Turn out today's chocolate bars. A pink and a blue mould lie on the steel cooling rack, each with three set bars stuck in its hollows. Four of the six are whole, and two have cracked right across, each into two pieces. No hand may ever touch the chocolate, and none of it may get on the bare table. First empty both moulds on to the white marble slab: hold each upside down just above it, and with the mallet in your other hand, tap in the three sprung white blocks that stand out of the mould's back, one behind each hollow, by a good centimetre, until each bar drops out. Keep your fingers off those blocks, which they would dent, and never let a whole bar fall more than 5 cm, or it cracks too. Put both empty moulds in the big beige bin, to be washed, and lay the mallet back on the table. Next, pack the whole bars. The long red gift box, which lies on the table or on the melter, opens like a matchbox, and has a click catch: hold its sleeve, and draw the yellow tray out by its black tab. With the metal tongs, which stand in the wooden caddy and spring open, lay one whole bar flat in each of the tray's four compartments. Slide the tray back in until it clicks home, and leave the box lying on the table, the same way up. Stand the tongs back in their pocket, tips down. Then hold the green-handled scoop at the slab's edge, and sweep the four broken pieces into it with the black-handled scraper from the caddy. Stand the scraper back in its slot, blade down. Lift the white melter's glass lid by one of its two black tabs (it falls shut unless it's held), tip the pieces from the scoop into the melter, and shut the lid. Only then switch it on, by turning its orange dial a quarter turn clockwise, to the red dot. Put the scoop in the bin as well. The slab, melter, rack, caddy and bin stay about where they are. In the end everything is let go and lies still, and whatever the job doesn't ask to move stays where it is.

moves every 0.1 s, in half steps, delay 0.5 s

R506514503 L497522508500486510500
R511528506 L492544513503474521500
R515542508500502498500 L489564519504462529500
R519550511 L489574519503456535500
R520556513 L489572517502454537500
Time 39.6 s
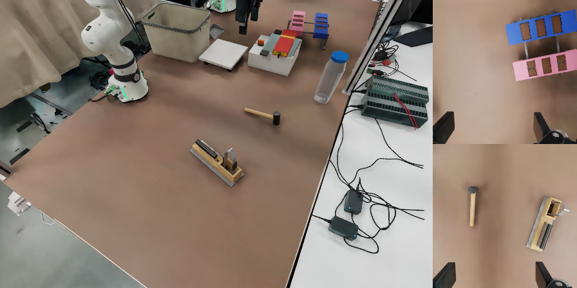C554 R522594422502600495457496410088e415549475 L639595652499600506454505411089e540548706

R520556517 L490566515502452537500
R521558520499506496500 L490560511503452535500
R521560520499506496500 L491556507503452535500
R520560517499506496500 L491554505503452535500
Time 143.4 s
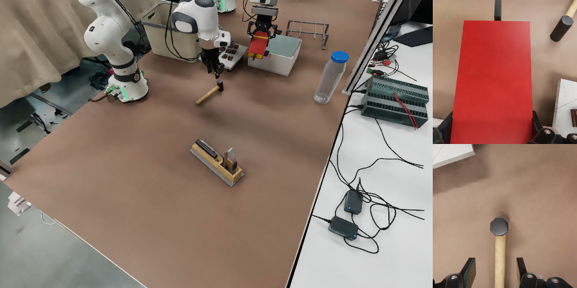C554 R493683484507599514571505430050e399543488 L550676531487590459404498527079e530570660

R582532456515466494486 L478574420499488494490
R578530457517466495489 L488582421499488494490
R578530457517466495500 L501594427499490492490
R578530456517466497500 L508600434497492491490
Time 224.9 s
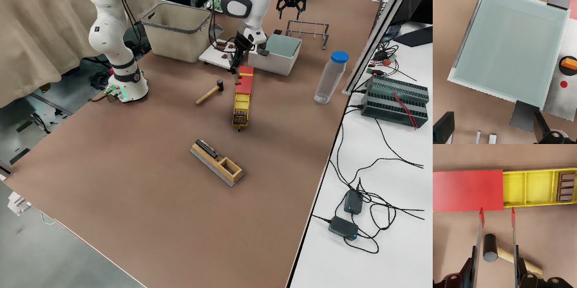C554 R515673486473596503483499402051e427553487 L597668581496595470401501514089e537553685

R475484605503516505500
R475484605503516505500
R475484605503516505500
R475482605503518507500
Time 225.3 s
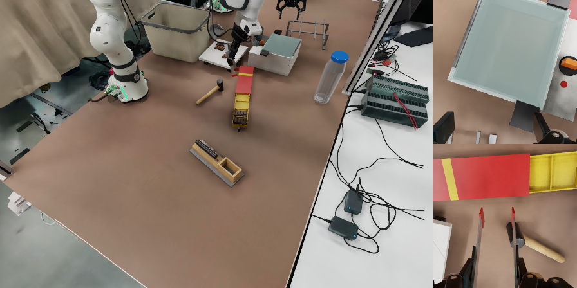C554 R512671500472596505479499402051e424552489 L597668581496595470401501514089e537553685

R476482603503518507500
R477480606503518507500
R481480606503516507500
R483480607503516507500
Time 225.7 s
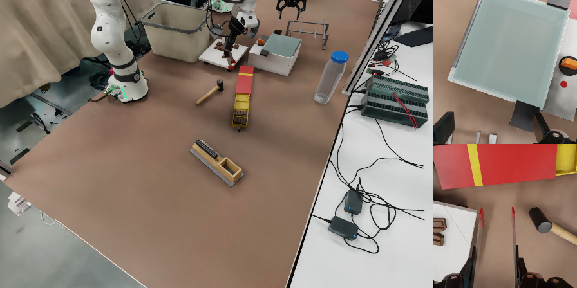C554 R509669514470595507475499403051e423551492 L597668581496595470401501514089e537553685

R485480609503516507500
R487482609505516507500
R487484609505516507500
R489490612505516507500
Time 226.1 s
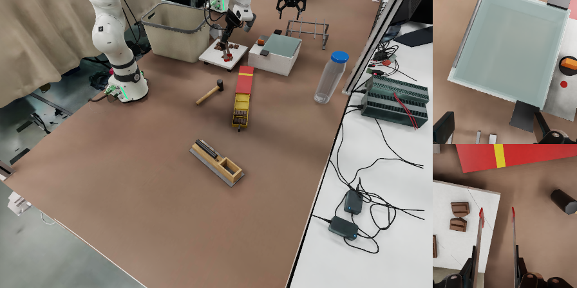C554 R504668528468594508471498404051e422551495 L597668581496595470401501514089e537553685

R489496612503518509500
R490500614503518509500
R499504587503514509500
R502512579503514507500
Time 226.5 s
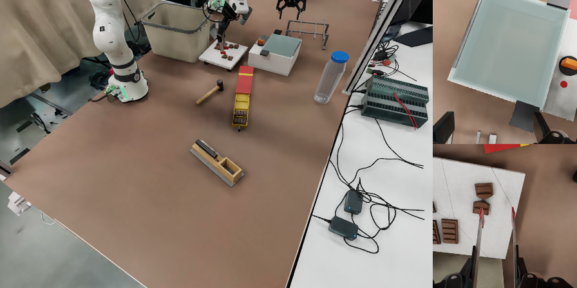C554 R500665542467594510468498405051e422551498 L597668581496595470401501514089e537553685

R505518570505514507500
R506520568505514507500
R509528560505514505500
R512532552503514505500
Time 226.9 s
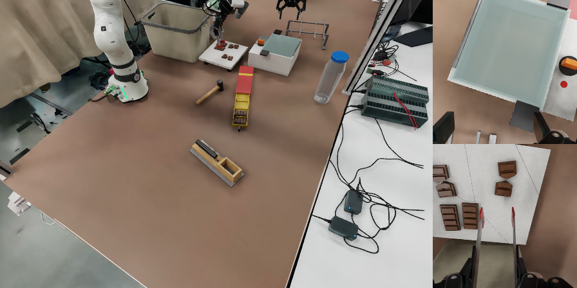C554 R497664556465593511464498407051e422551500 L597668581496595470401501514089e537553685

R515532545504514503500
R518530539504512503500
R518526537504512501500
R518524537504512501500
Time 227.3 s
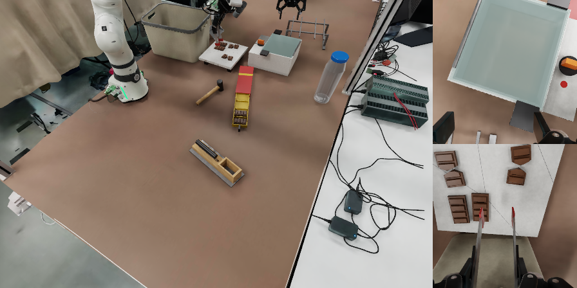C554 R494666563463592512462497407051e424553502 L597668581496595470401501514089e537553685

R516524537504512501500
R516524539504512501500
R517518535504512501500
R517514533504512501500
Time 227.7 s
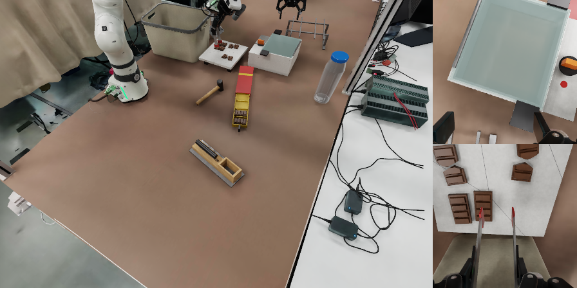C554 R494670565462592512461496408051e427554503 L597668581496595470401501514089e537553685

R517508531504510501500
R517506531504510499500
R518506529504510499500
R516506529504510499500
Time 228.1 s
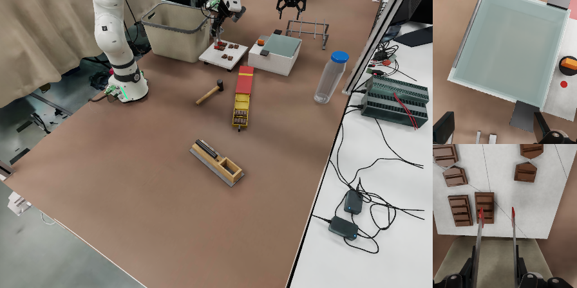C554 R494672566462591513461496408051e428555504 L597668581496595470401501514089e537553685

R512506524504508501500
R510506516502506500500
R507504507
R506502499
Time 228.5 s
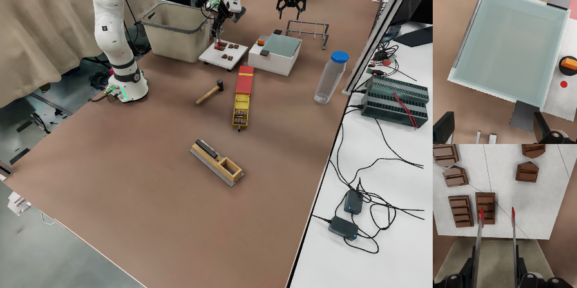C554 R494673567462591513460496408051e429556504 L597668581496595470401501514089e537553685

R503500496
R501498496
R498498498
R496498497
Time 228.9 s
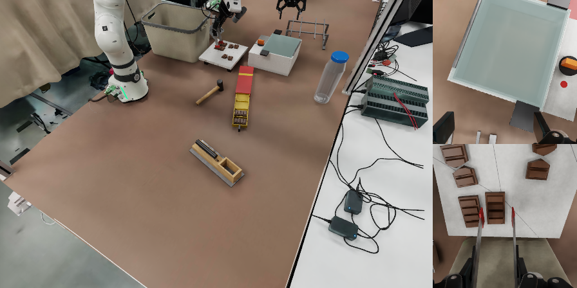C554 R495674571462591516457498410051e430557505 L597668581496595470401501514089e537553685

R496498497
R496498497
R496498497
R496498497
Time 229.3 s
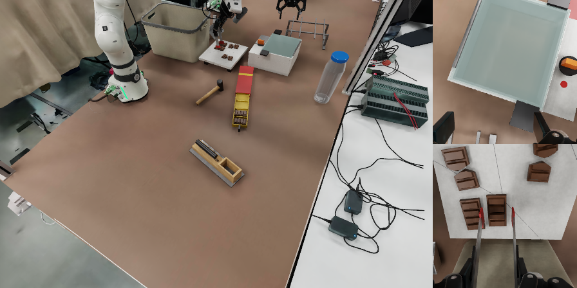C554 R496674571462591516456498410051e430557505 L597668581496595470401501514089e537553685

R496498497
R496504497
R499510496502500498500
R499510496
R497514495
R496516497
R496518497
R496518497
R496518497
R498518500
R498516500
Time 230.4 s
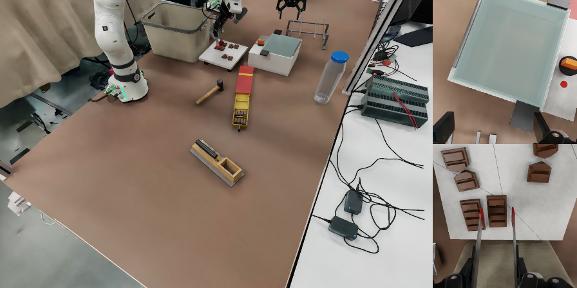C554 R496675571463591517455498410051e430557505 L597668581496595470401501514089e537553685

R498514500
R498512500
R498510500
R498510500
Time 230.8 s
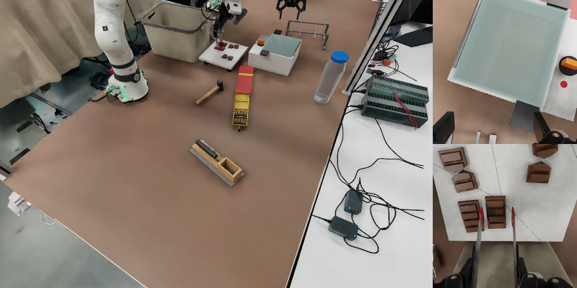C554 R496676570463591517455498411051e430557505 L597668581496595470401501514089e537553685

R498510500
R500506500
hold
hold
hold
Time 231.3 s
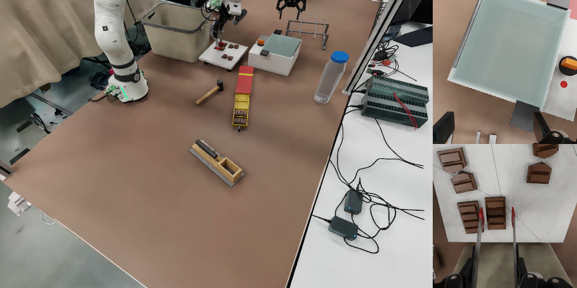C554 R496677570463591517455498411051e431557505 L597668581496595470401501514089e537553685

hold
R500500500
R500504498
R500506498
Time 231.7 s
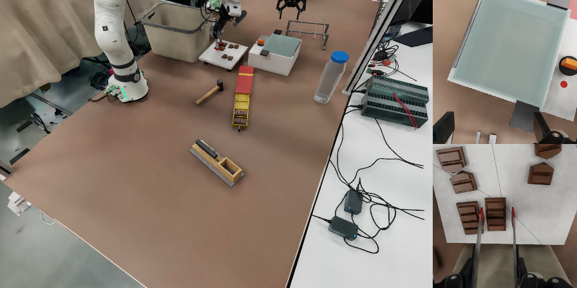C554 R496678570463591517456499410051e431557506 L597668581496595470401501514089e537553685

R500506498
R498506498
R498504498
R498504498500502500460
R500502498500502500460
R500502498500500500460
R500502498500500500460
R498502500500500500460
R498500500500500500460
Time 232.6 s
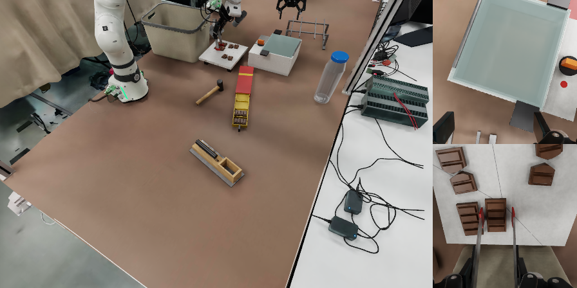C554 R496678570463591517456499410049e431558506 L597668581496595470401501514089e537553685

R498500500
hold
hold
hold
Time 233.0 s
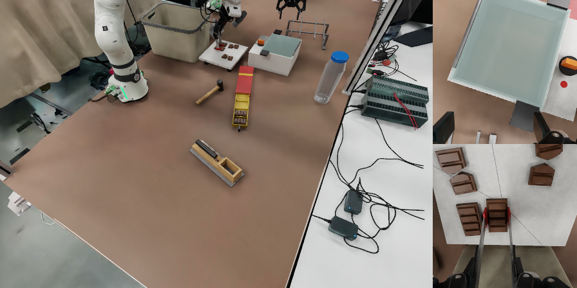C554 R496679570463591518456499410044e431558505 L597668581496595470401501514089e537553685

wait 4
R498480500
R498458500
R506436473500496498490
R511414445498494498490
R513420417496490497490
R516438399496490497490
R515458391494488497490
R511476388492488497490
R511484388492488497490
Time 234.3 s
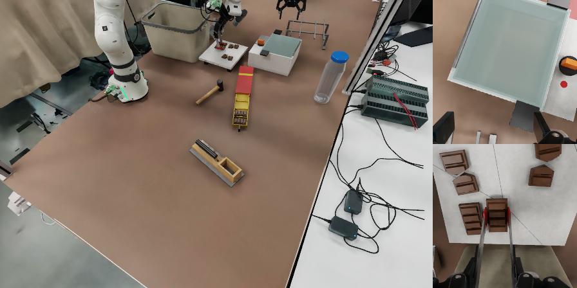C554 R497676569464592518456501410044e430557504 L597668581496595470401501514089e537553685

R511486392492488497490
R513486393492488497490
R513486391492488497490
R513486393492488497490
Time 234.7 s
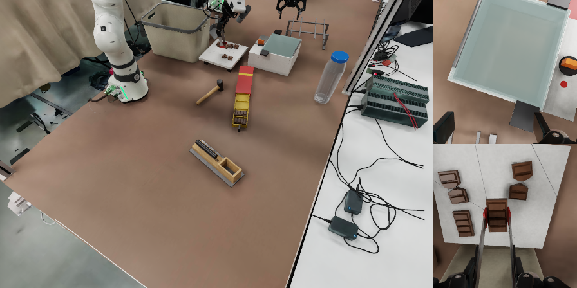C554 R501668557466592518459503409044e426553500 L597668581496595470401501514089e537553685

R515486393492488497490
R515488393492488497490
R516488395492488497490
R516488395492488497490
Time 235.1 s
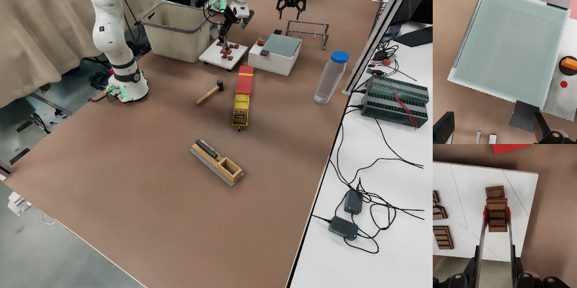C554 R504669543468593516462503407044e425552497 L597668581496595470401501514089e537553685

R519490394492488497490
R520490396493488495490
R520492396493490495490
R522492396491490495490
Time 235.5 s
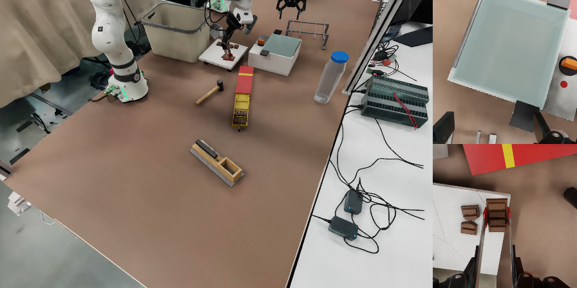C554 R507670528469594514466503406044e424552494 L597668581496595470401501514089e537553685

R526494397491490495490
R528496397493488495490
R532498398493488493490
R536500398493488493490
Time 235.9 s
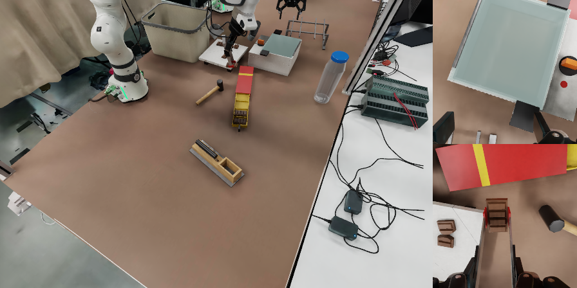C554 R510671514471595512470503405044e424552491 L597668581496595470401501514089e537553685

R538504397493490495490
R538508397493490495490
R540508397493488495490
R545512396493488495490
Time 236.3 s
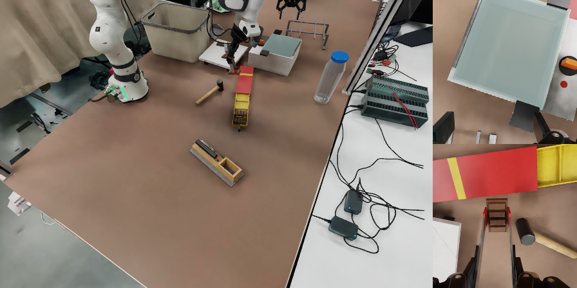C554 R512671500472596510473503404044e425552488 L597668581496595470401501514089e537553685

R544512398493488495490
R543512406492490497490
R538508423492492497490
R532514440492492499490
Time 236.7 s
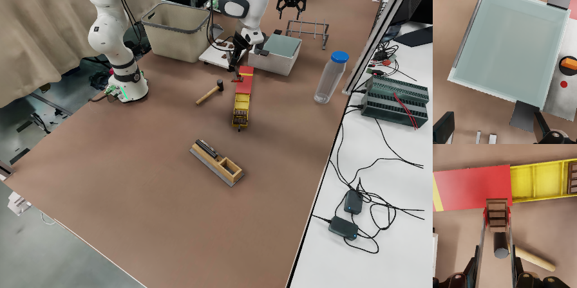C554 R515673486475596509477503403044e426552485 L597668581496595470401501514089e537553685

R526518453492492499490
R520520461492492499490
R518520462492492499490
R516516464492492499490
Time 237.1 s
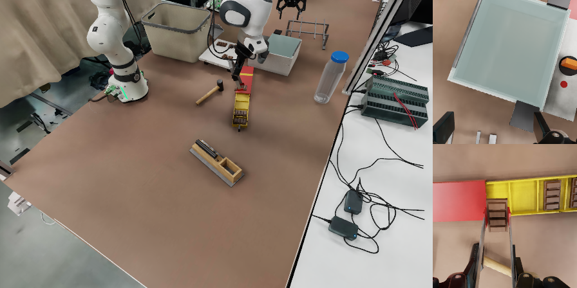C554 R517676473477597508481503402044e428554483 L597668581496595470401501514089e537553685

R513512466492494499490
R513510468492494499490
R511508469492494499490
R509510471492494499490
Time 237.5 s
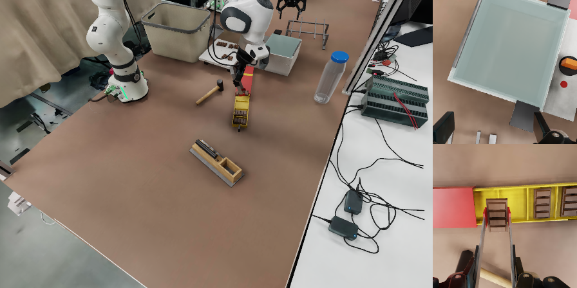C554 R519679468478597507483503402044e430555481 L597668581496595470401501514089e537553685

R508506473492494499490
R508502477492496499490
R509498479494496499490
R509494481494496499490
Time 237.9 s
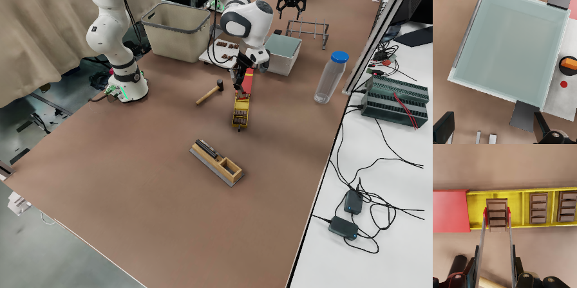C554 R519682466479598506484503401044e432556480 L597668581496595470401501514089e537553685

R509494481494496501490
R509494483494496501490
R510494485494498501490
R511494492
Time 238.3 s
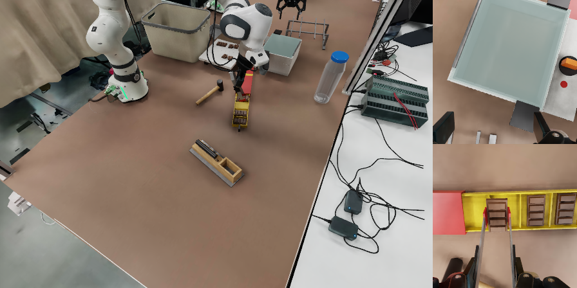C554 R519684464479598506485502401044e432557480 L597668581496595470401501514089e537553685

R511494496
R506498499
hold
hold
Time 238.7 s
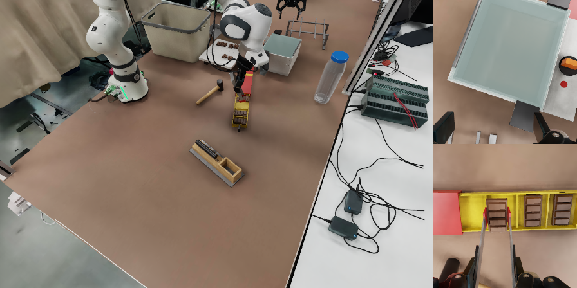C554 R519684463479598504486501401044e432557480 L597668581496595470401501514089e537553685

hold
R496498501
R496496501
R496496501
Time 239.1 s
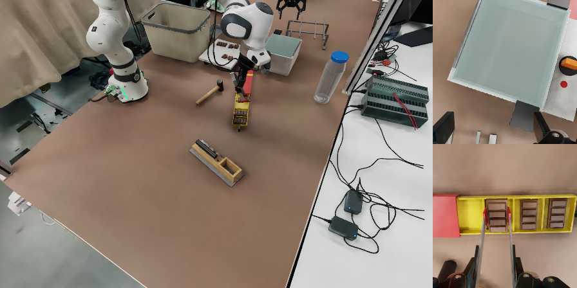C554 R521683462480598502487500401044e432557480 L597668581496595470401501514089e537553685

R498496502
hold
hold
hold
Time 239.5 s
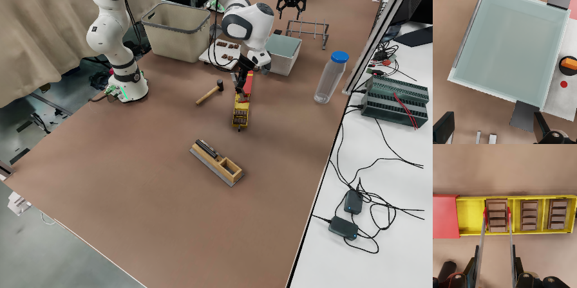C554 R521684462479598502487500401044e433557480 L597668581496595470401501514089e537553685

R496506501501498496490
R494514501499498494490
R492520501499498494490
R492524501499498492490
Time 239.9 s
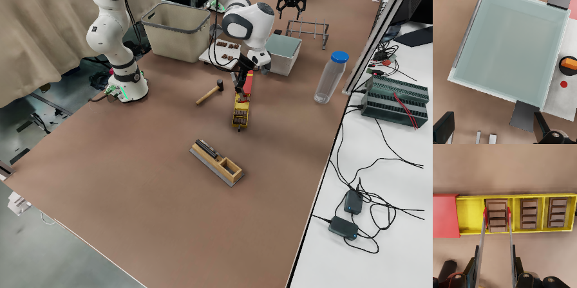C554 R520683462479598502486499401044e433557480 L597668581496595470401501514089e537553685

R490528502499498492490
R490528502499498494490
R490528502499498494490
R492526501501498494490
R496524501501498494490
R496524501501498494490
R498522502501498494490
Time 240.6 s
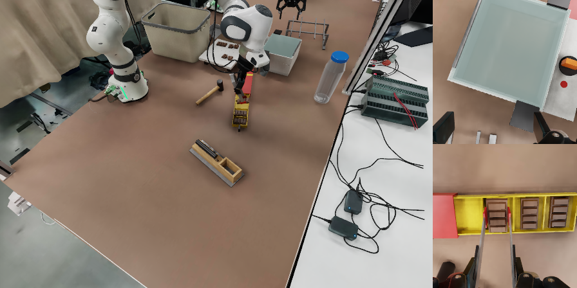C554 R519686462479598502486499401044e433557480 L597668581496595470401501514089e537553685

R498520500501498494490
R500516500501498494514
R500512500499498494505
R500512500499498494505
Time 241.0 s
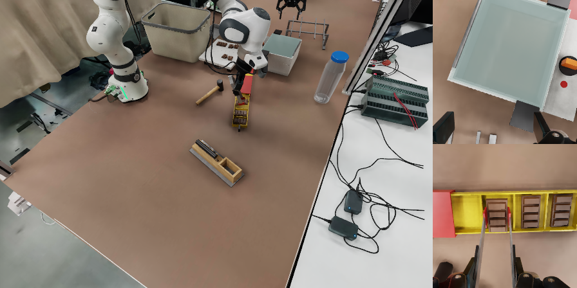C554 R518688462479598502486499401044e433557480 L597668581496595470401501514089e537553685

R500510500501498494500
R500510502501500494500
R498508502
R498504502
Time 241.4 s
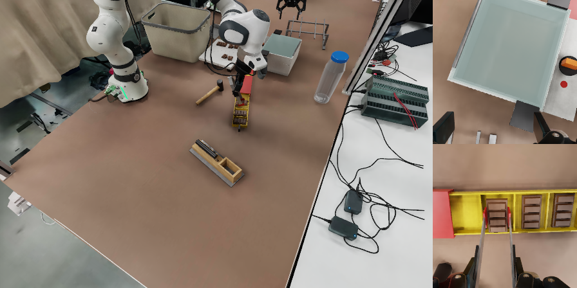C554 R518689462479598502486499401047e434558480 L597668581496595470401501514089e537553685

hold
hold
R500494502
R498494502
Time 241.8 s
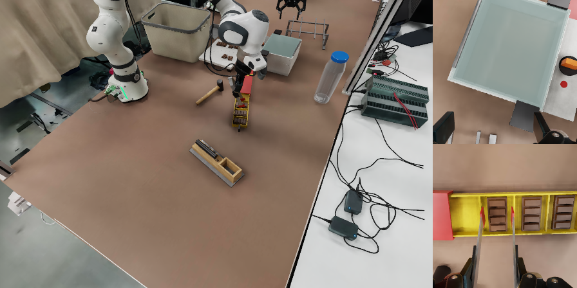C554 R518690462480598501487499401049e434558480 L597668581496595470401501514089e537553685

R506474499
R514456498
R514432528502502502500
R513416559503504507500
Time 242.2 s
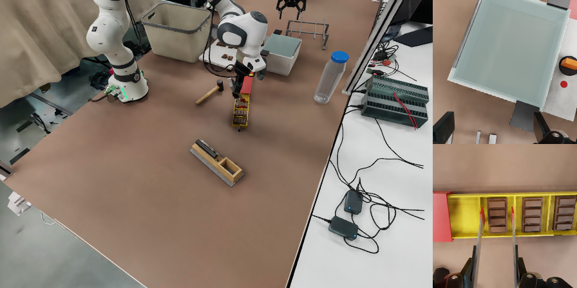C554 R518691462481598501487499401049e434558480 L597668581496595470401501514089e537553685

R502424587504506511500
R496440605504508511500
R490458606502510510500
R486470603502510510500
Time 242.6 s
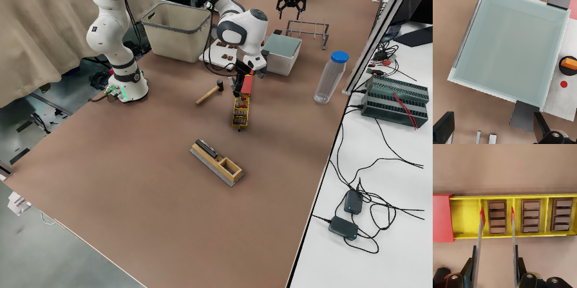C554 R519689462483598501487499401049e432557481 L597668581496595470401501514089e537553685

R482474602502510510500
R478476600502510510500
R476476602502510510500
R472476601502510512500
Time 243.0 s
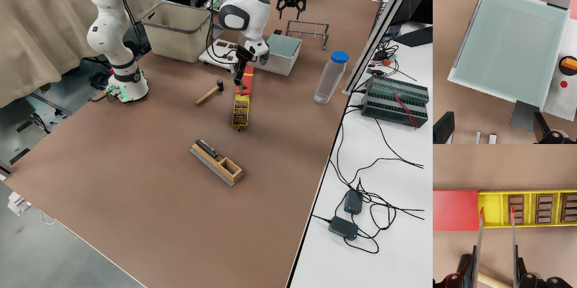C554 R520678473481598502486500401049e428554483 L597668581496595470401501514089e537553685

R472476601502512512500
R470478601502512510500
R472478603502510510500
R472478601502510510500
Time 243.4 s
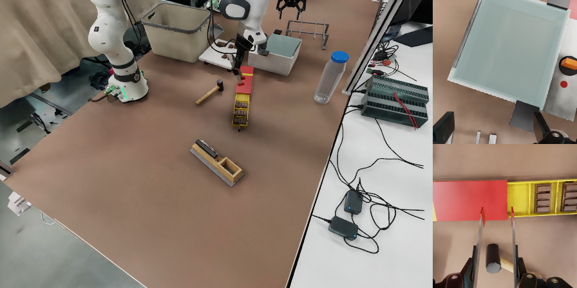C554 R518675487479598503483500401049e427553486 L597668581496595470401501514089e537553685

R470478601502510512500
R472478601502510512500
R474478601502510512500
R478476602502510512500
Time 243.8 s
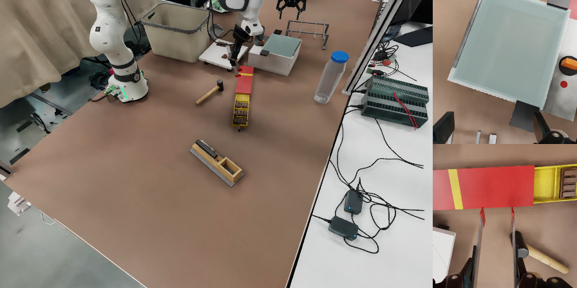C554 R515672501476597505480500402049e425552489 L597668581496595470401501514089e537553685

R480476604502512512500
R482476602502512512500
R482478604502510512500
R484480605502510512500
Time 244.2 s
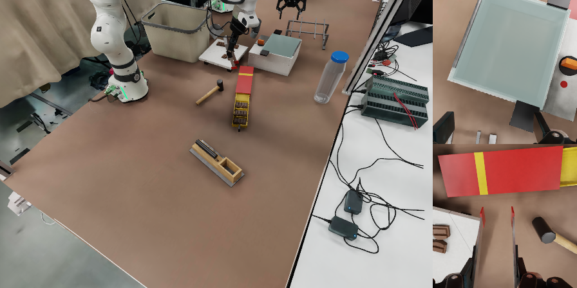C554 R512670515474596506478500402049e424551492 L597668581496595470401501514089e537553685

R484482605502510512500
R485484607502510512500
R487488607502510514500
R487490607502510514500
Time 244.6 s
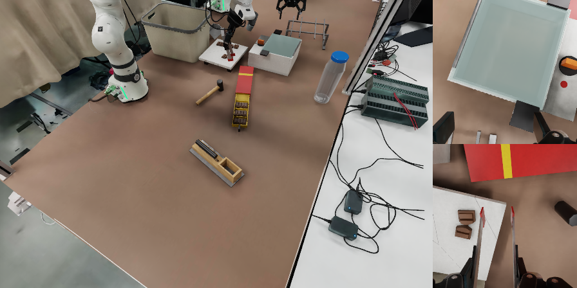C554 R508668529472596508474500403049e423551495 L597668581496595470401501514089e537553685

R489492610502510514500
R489494610502510514500
R489496610502508514500
R487500609501508516500
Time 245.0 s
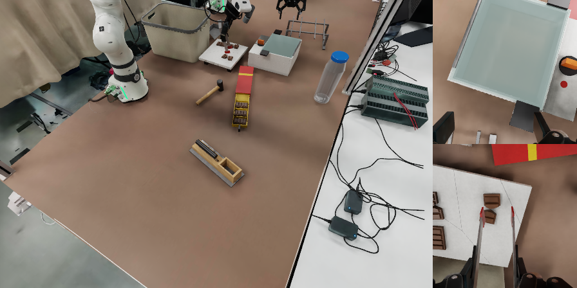C554 R505665543471595509472501404049e423551498 L597668581496595470401501514089e537553685

R487504607501510516500
R488508601501510516500
R493508582502508514500
R496520562500508514500
